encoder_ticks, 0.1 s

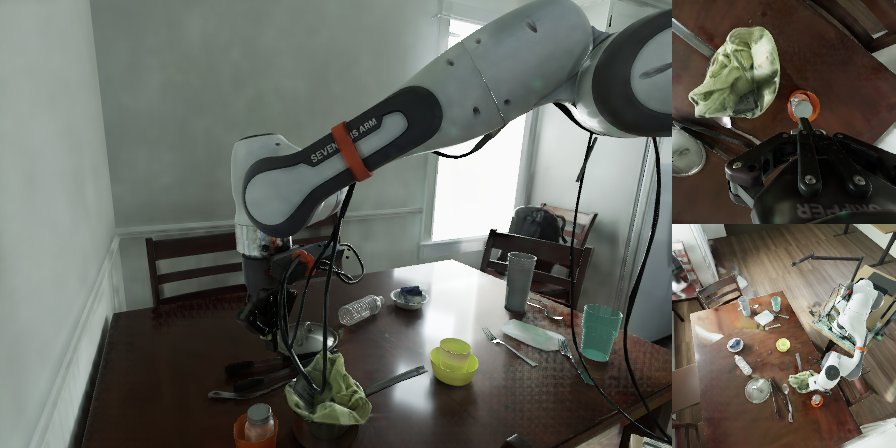R joints 21 22 -4 -99 2 119 11, 614 186 238, -5 -2 -100, -12 99 -2, 0. Camera 184 570 580, 60 -77 -22, -79 -62 3
2283,2298,2000,921,2066,3402,2168,0

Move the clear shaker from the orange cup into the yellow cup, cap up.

2283,2319,2006,918,2073,3450,2168,40
